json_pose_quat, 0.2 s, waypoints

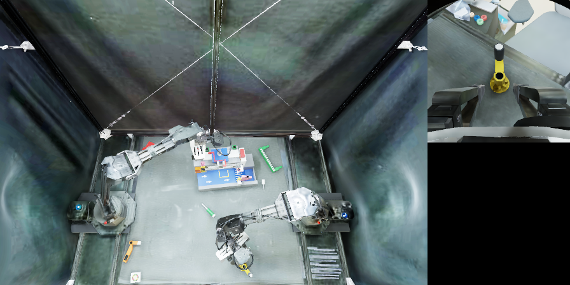R -207 -122 59, -57 -42 -71, -58 81 -1, 39. L 246 76 177, 0 1 -100, 99 14 0, 58. Camera -204 28 1219, 43 -3 -90, -1 -100 3
{"right": {"position": [-0.207, -0.122, 0.059], "rotation": [0.364, 0.281, -0.880, 0.122], "gripper": 0.039}, "left": {"position": [0.246, 0.076, 0.177], "rotation": [0.004, -0.657, -0.754, -0.003], "gripper": 0.058}}

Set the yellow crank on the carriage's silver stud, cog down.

{"right": {"rotation": [0.365, 0.282, -0.879, 0.120], "gripper": 0.040}, "left": {"position": [0.240, 0.076, 0.207], "rotation": [0.003, -0.661, -0.750, 0.001]}}
